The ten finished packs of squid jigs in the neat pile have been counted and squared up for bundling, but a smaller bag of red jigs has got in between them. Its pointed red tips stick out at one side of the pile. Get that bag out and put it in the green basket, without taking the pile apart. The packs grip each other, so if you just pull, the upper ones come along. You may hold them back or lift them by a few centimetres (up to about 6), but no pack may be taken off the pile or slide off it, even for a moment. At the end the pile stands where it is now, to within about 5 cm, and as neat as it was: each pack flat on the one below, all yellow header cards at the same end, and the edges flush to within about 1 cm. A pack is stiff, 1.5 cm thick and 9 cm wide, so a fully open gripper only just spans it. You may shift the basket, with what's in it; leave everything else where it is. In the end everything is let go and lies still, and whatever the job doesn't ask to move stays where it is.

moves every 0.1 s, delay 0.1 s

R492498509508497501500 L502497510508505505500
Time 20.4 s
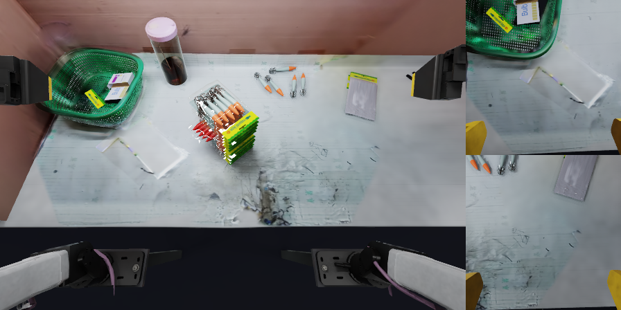C565 R589562311500588548600501499094 L414564309502588547600499498094

R485496519517495501500 L504495520516510509500
R470503516521491503500 L512499520522517514493
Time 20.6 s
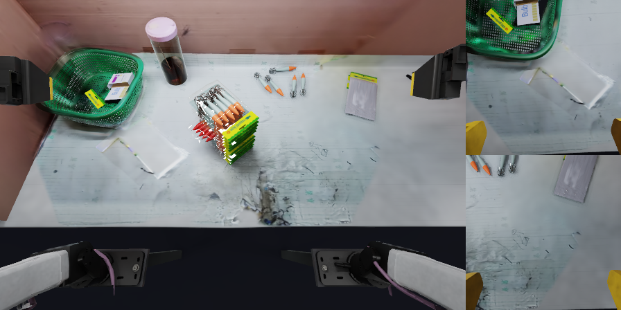C565 R589563312500587550600500500094 L414565310502588548600500497094

R459505511524488505500 L520498517526522517493
R451508506525486507500 L527501512527526519491
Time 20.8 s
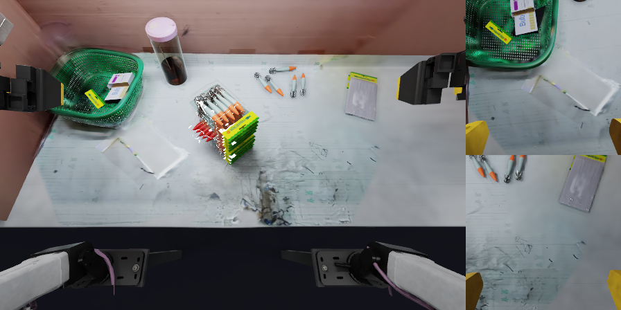C565 R585566313497583556600500504094 L416568311502584554599506488089

R449509505525486508500 L529503511528528520495
R448510505525486508500 L531506511528529521492
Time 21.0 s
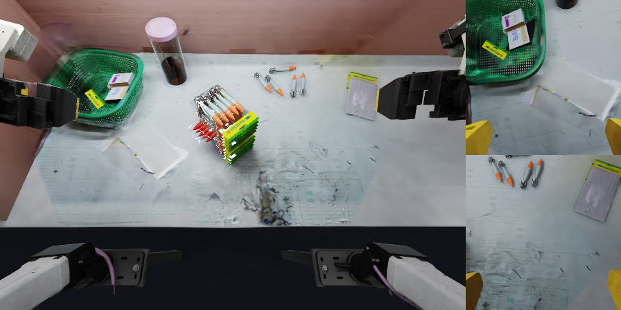C565 R577570311491577563599502512094 L422571311504578562596515475084

R447510506525486509500 L532507511528530521494
R447508505525486509500 L533505511529530521491
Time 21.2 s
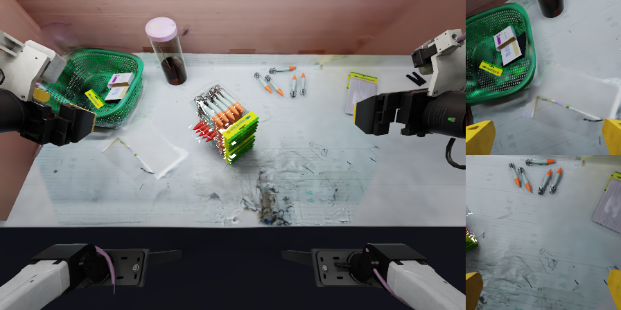C565 R569575310483570569598503521094 L427575310508573568589526463079

R448506505526487510500 L533504510529530520494
R449503505527488510500 L534503509530531520492
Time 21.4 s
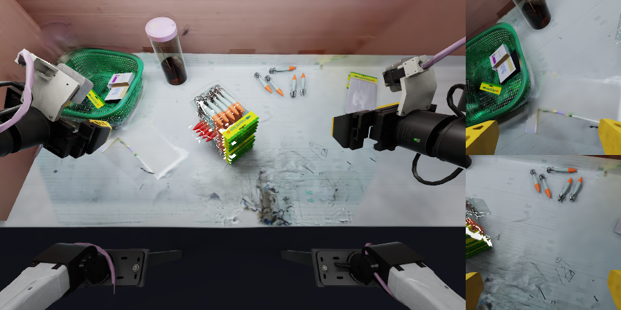C565 R560580309474563573595504531094 L432580310513566574579538452073

R449500505528488511500 L535502509530531520495
R449498504528488512500 L537502508531532519492
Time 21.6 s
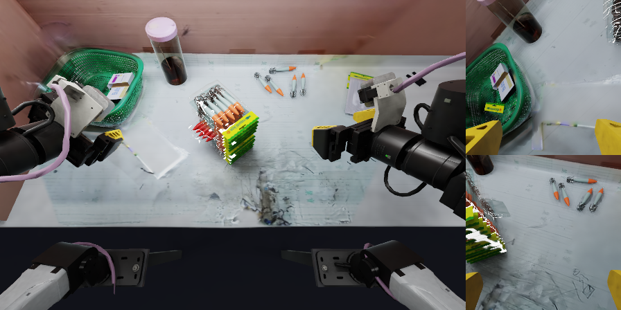C565 R554583308467557575593504538094 L436583309517562577570547447070

R449496502528488513500 L539501507532533518494
R453495501527489514500 L540500505533533518492
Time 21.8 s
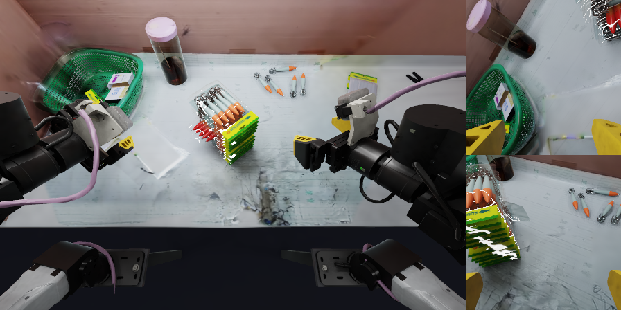C565 R543589307456547577587503549094 L442589309526554580553561441063

R456494500525490514500 L541498504533533518495
R462492503523492515500 L542497503534533518492
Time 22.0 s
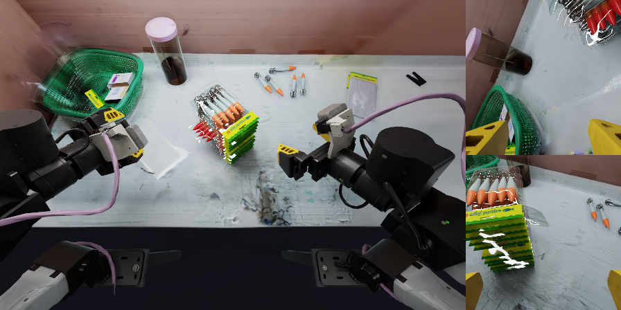C565 R535593305447537576583502556094 L447594309534549580537572441059

R466491504521493514500 L541499502533533517494
R472490506519495514500 L539504501530531517492
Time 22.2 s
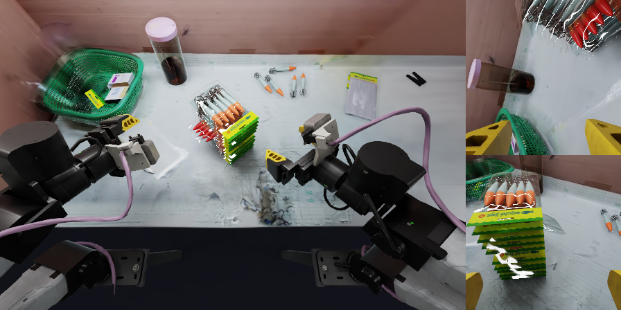C565 R529596305442530575579501561094 L453597309543542580521581445053

R475489506518495514500 L536506500528530516495
R479488507516496513500 L533508499525527515494
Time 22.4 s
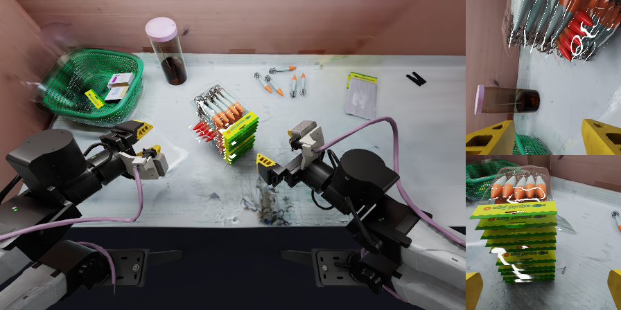C565 R525601305439526574577501563094 L458601309551539576506587451049

R482492506514497511500 L529509498522525513500
R484495504511497509500 L526504498519522510495
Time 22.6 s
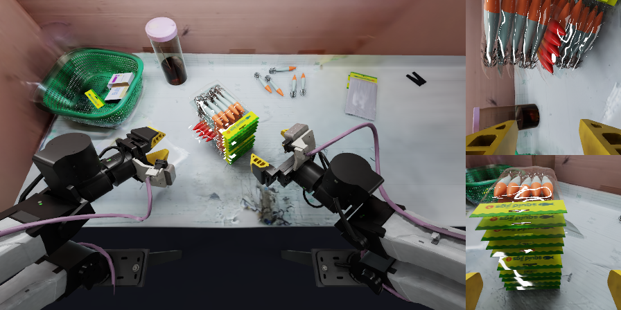C565 R522604307437522574576500565094 L462607308557540572492590456045

R486499503508497507500 L522504498516519508500
R490505502505497504500 L518505497512516506500
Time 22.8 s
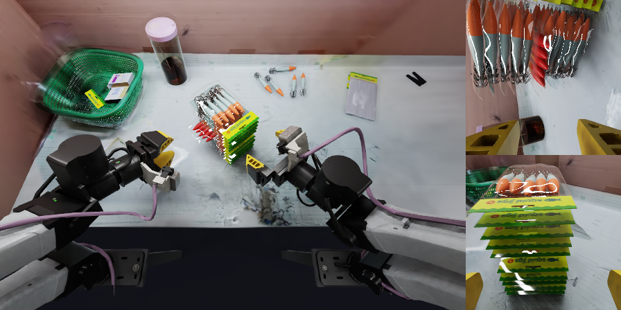C565 R519606308435520574575500566094 L465610308561540568483591463042

R492512500502498501500 L515507496509513506500
R494507499 L511503497507509503500
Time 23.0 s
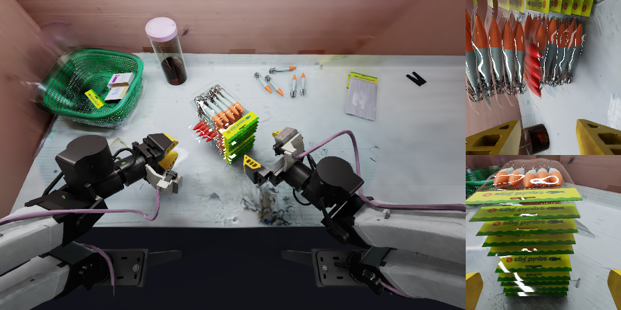C565 R518609308435519574575500566094 L467612308564540565477591467041

R496500498502498502500 L508498497506507501500
R498493498503499503500 L505495498505505499500
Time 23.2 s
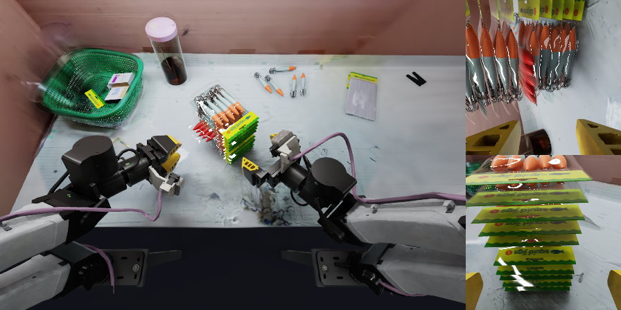C565 R518612308435521573575500567094 L468614308565541564473591469041

R498493499503499502500 L505494498503504499500
R499495498 L504495498502503499500
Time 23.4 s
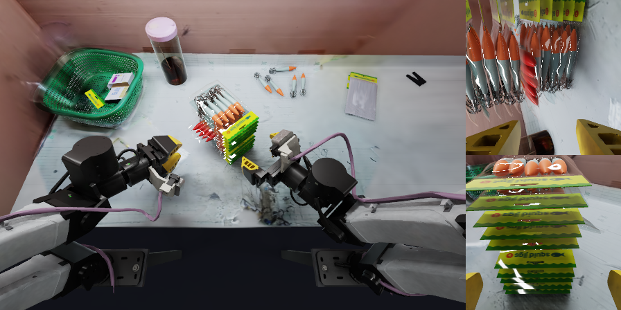C565 R517611309435520573575500567094 L468613308566540564473592471041

R499497498 L504496498502503499500
R499497498 L503496499502502499500
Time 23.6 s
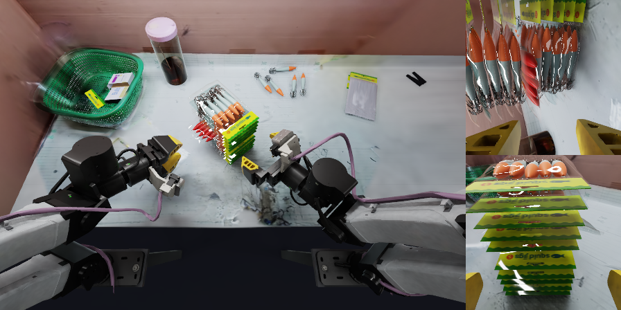C565 R517611309434519573575500567094 L468613307567539563473592472041

R499498498 L502497499
R499499498 L501498499
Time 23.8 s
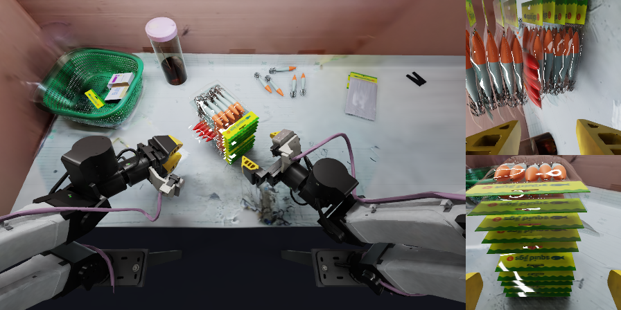C565 R517610309434518573575500567094 L469613307567538563473592473041

hold
hold
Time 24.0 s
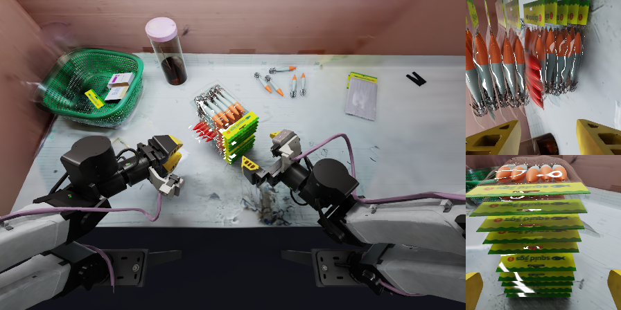C565 R517610308434518573574500567094 L469612307568538563473593473041

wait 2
R498496501502501502500
R496492503505502504500
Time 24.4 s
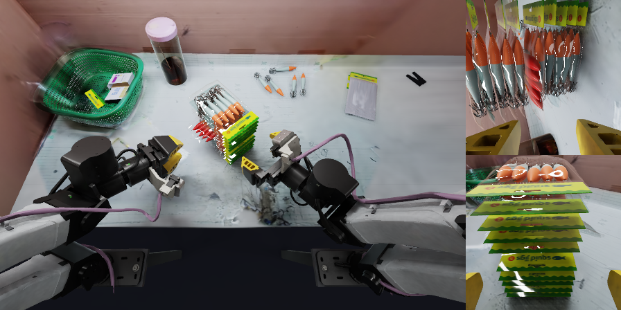C565 R517610308434518573574500567094 L469613307568538563473592473041

R492496505504502504500
R490503507502503503500
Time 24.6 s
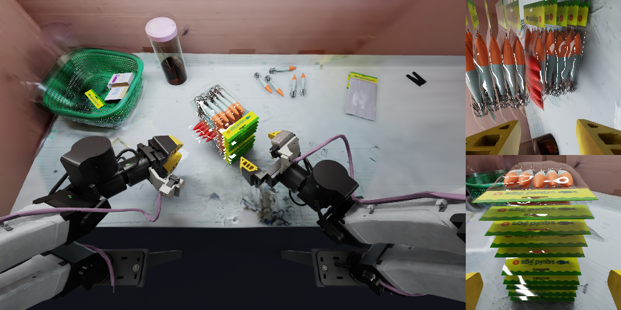C565 R516609308433515572573500568094 L469612307568538563473593474041

R489505509501503502500
R488503511501503502500
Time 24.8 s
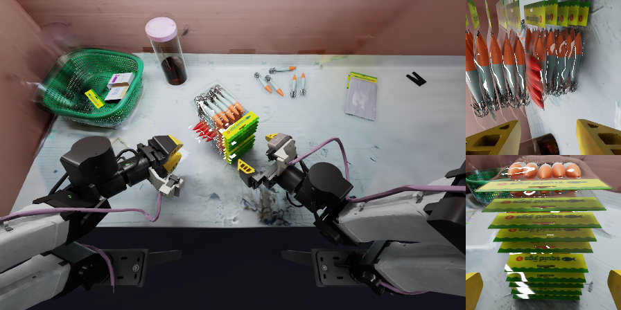C565 R514612307432516572573500569094 L469612307568538563473593474041

R492499512501503502500
R493498512501503502500
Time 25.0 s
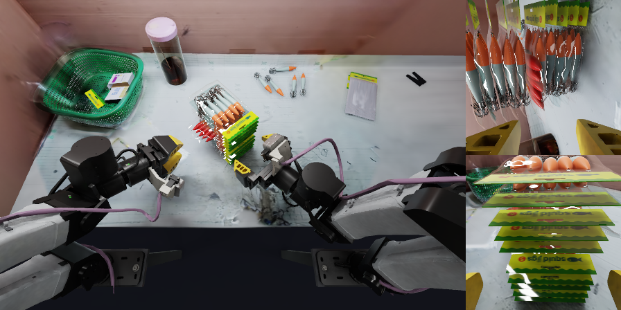C565 R512613308432516572572499569094 L469612307568538563473593474041

R494498512501503502500
R494500512500503501500
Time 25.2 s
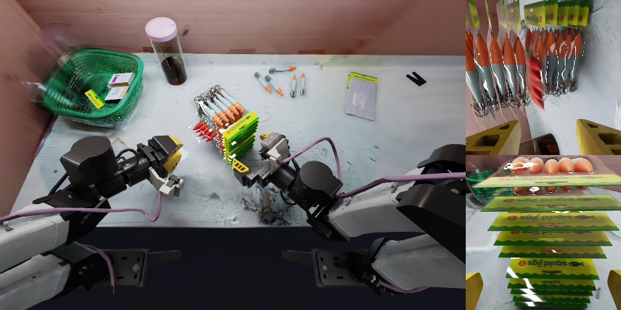C565 R511613309432515572572499569094 L469612307568538563473593474041

R495500512500503501500
R495499512500503501500
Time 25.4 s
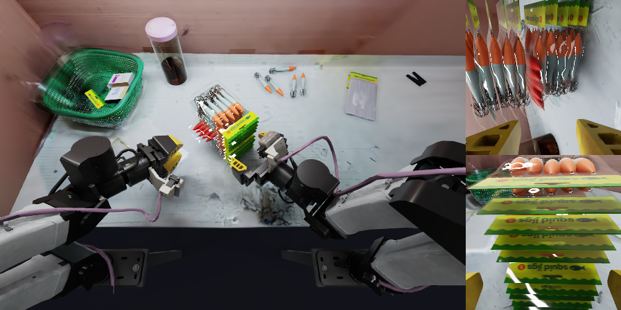C565 R510613310432515572572499569094 L469612307568538563473593474041

R496501511
R496501511499503500500
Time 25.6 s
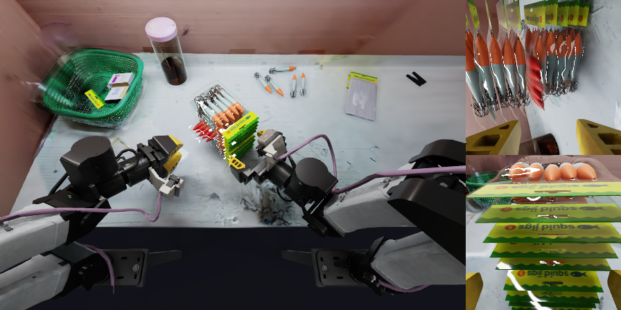C565 R509612311432514572572499569094 L469612307568538563473593474041

R497501511499503500500
R498503510499503500500
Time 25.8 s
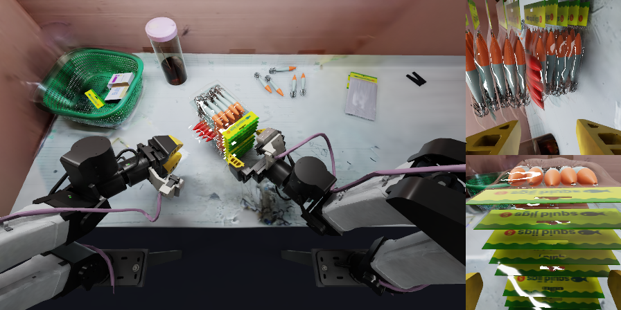C565 R509611311432513572572499569094 L469612307568538563473593474041

R499505508498503500500
R500505507498503500500
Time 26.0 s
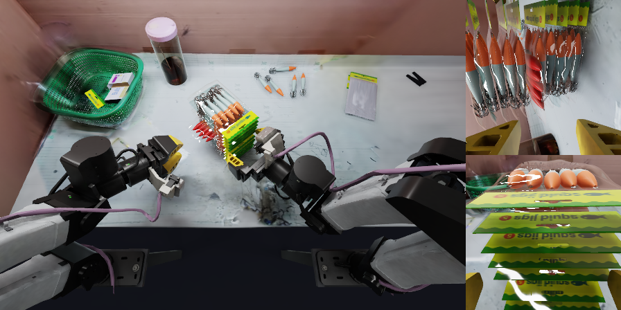C565 R508611312432513572573499569094 L469612307568538563473593474041

R500503507499503500500
R500502507
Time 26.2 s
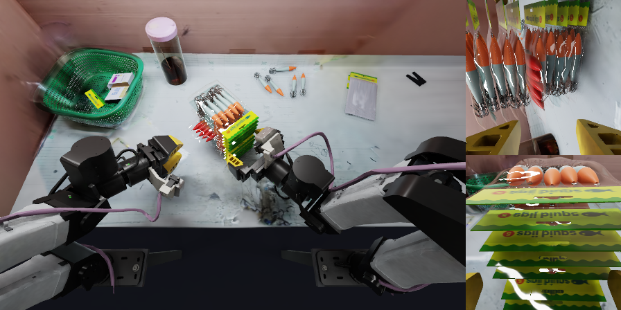C565 R508612312432513572573499569094 L469612307568538563473593474041

R500502507
R500502506
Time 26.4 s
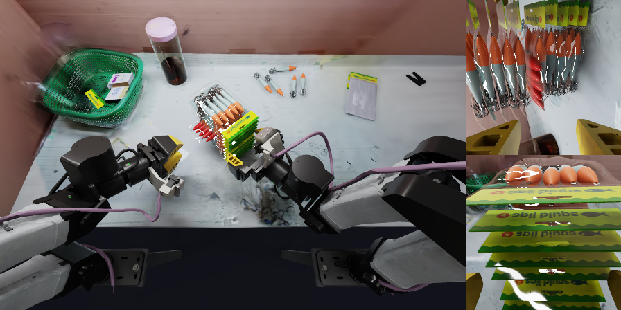C565 R508612312432513572573499568094 L469612307568538563473593474041

R500502504
R501502502
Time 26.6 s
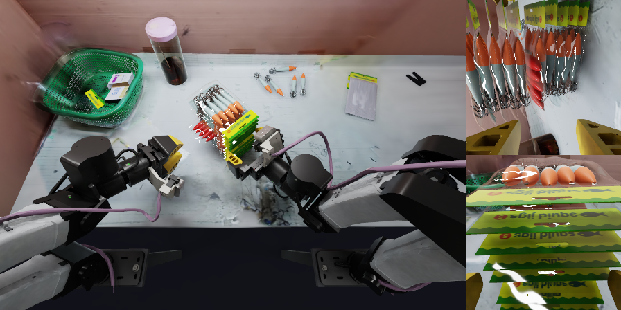C565 R508612313433513573574499567094 L469612307568538563473593474041

hold
hold
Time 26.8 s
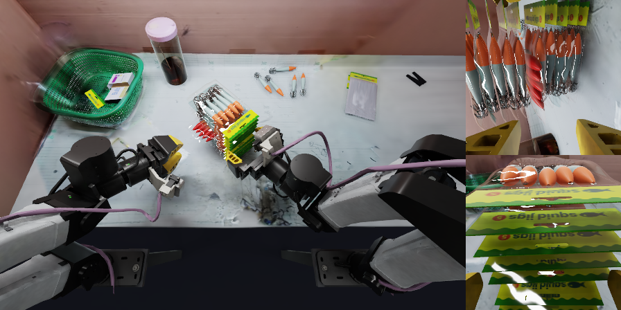C565 R508612313434513574574499567094 L469612307568538563473593474041

hold
R502501501
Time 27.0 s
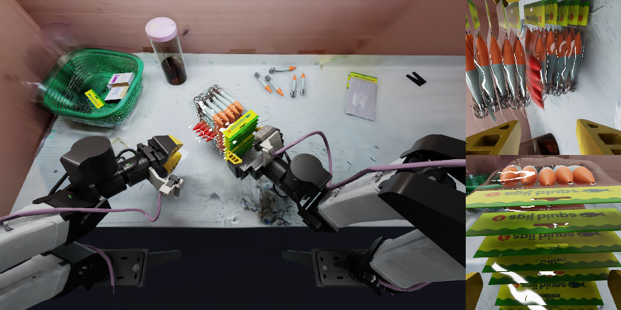C565 R508612314434513574574500567094 L469612307568538563473593474041

R503501502
R503501503
R504501503
R504501503
R503500502
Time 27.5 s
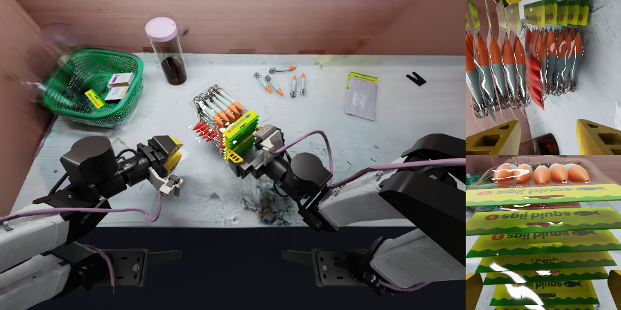C565 R509612314435514574575500566094 L469612307568538563473593474041

hold
hold
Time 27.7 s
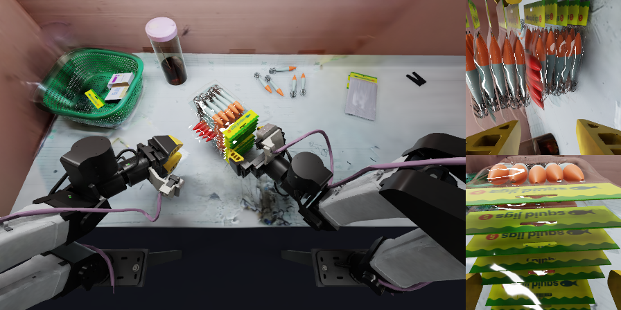C565 R509612315435514575575500566094 L469612307568538563473593474041

hold
hold
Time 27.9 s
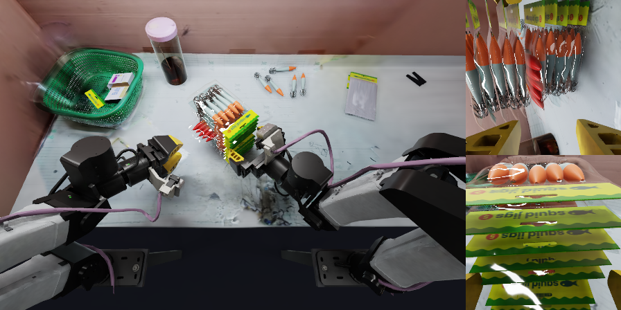C565 R509612315435514574575500566094 L469612307568538563473593474041

R498501500
R497501500499499499500
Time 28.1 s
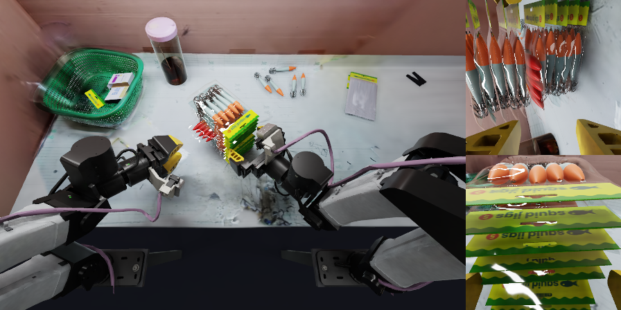C565 R509612315434514574575500566094 L469612307568538563473593474041

R495502502
R493501504
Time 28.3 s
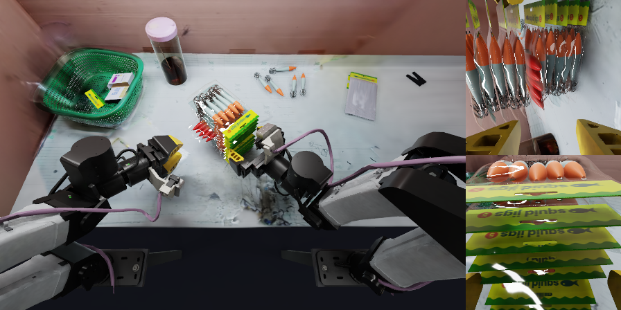C565 R509613315434515574575500566094 L469612307568538563473593474041

R491500505
R490501506
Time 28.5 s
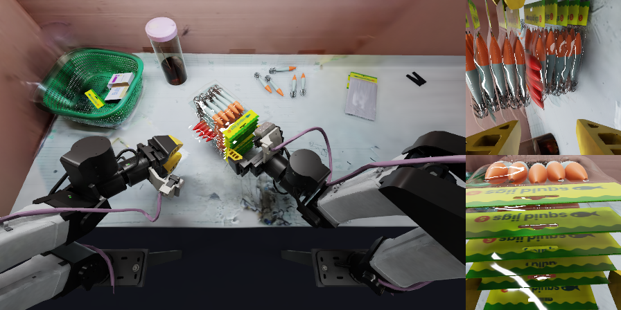C565 R508612316434515574575500566094 L469612307568538563473593474041

R490502507
R490502508
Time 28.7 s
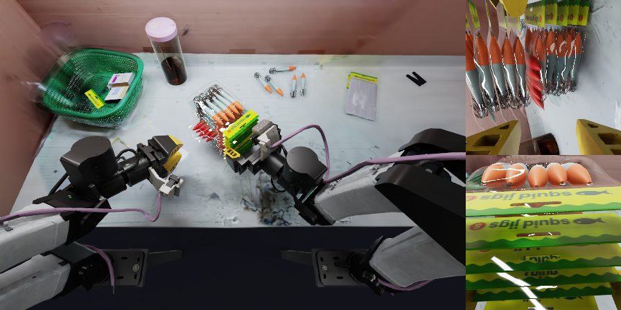C565 R507612317434515574575500566094 L469612307568538563473593474041

R490502508
R491502506
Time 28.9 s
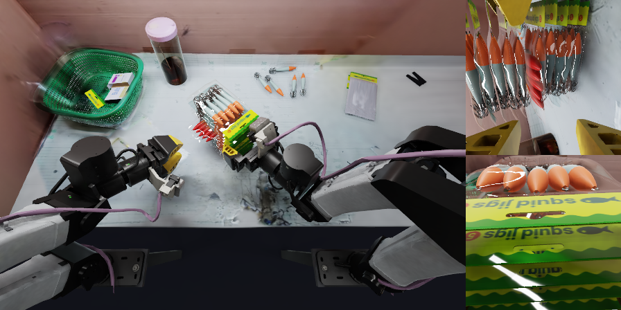C565 R505612319434514574575500566094 L469612307568538563473593474041

R494502504
R494501503
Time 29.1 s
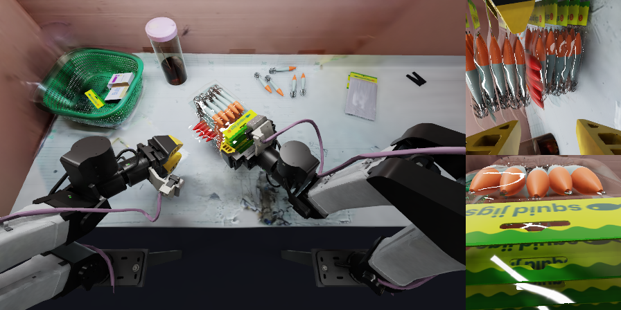C565 R504612320434515574575500566094 L469612307568538563473593474041

R494501504
R494501503
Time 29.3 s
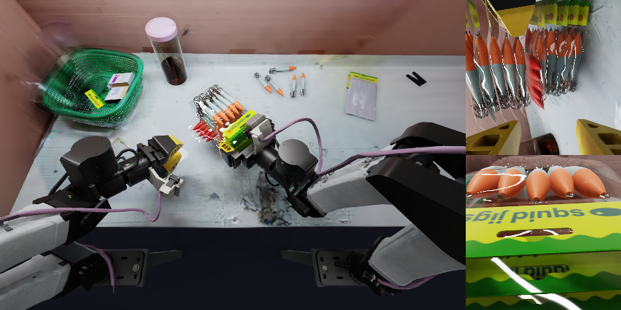C565 R503612321434515574575500566094 L469612307568538563473593474041

R494501503500500500500
R495501502
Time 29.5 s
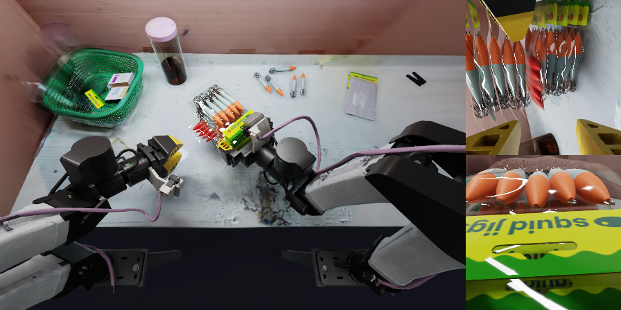C565 R503612322434515574575500566094 L469612307568538563473593474041

R496501502
R498500501
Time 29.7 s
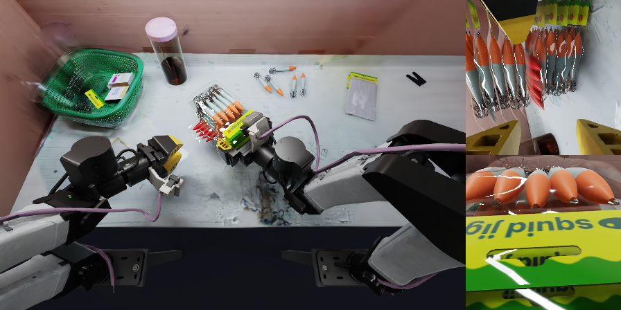C565 R502612322434515574575500567094 L469612307568538563473593474041

hold
R498501499
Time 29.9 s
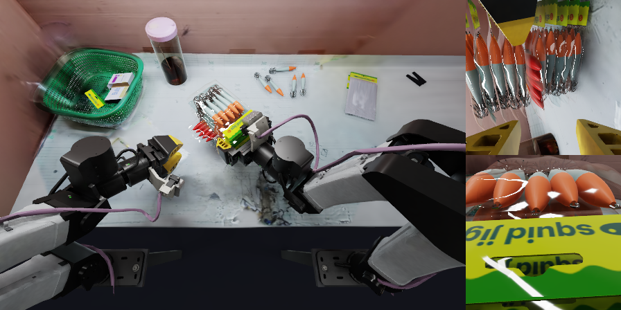C565 R502612323434515574575500567094 L469612307568538563473593474041

R498501499
R498501499
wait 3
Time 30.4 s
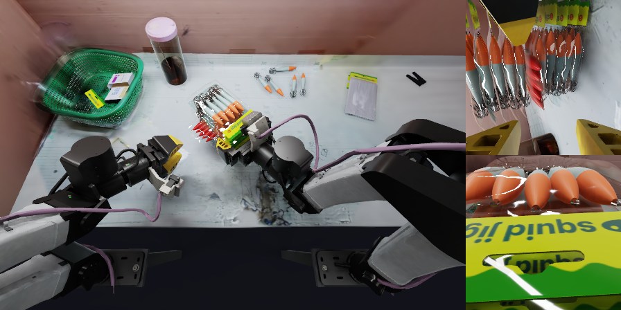C565 R502612323434515574575500567094 L469612307568538563473593474041

hold
R499500499501499501481
R499500499501499501481
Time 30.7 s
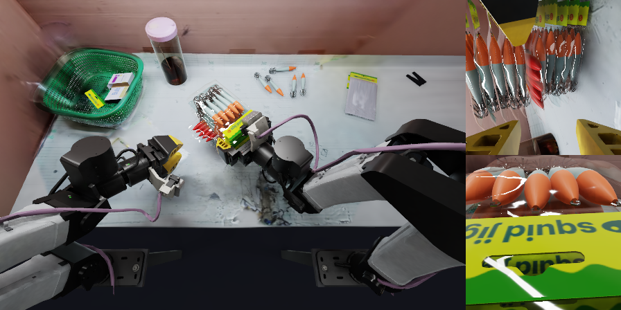C565 R502612323434515574575500567092 L469612307568538563473593474041

R500500500501500500486
R501500500500500500487
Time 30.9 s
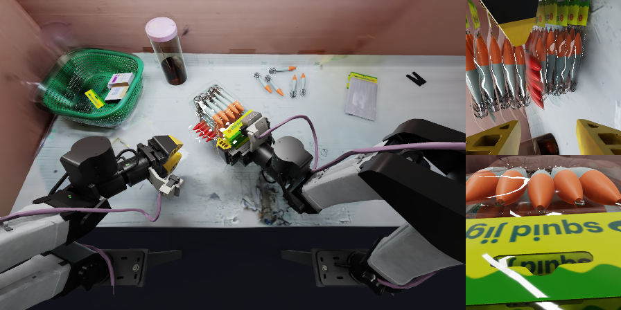C565 R501612323434514574574500567090 L469612307568538563473593474041

R501500500500500500487
R501495500
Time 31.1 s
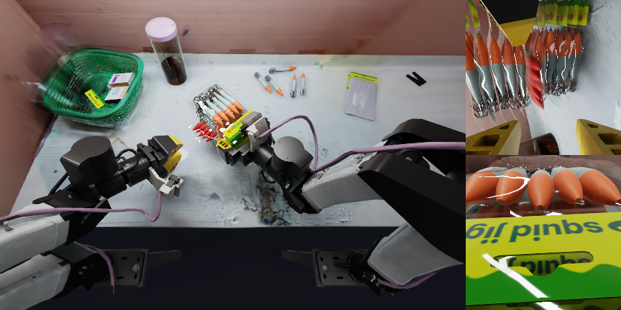C565 R501612323434514574574500567089 L469612307568538563473593474041

R501491499
R500486499
R500481498
R500477498
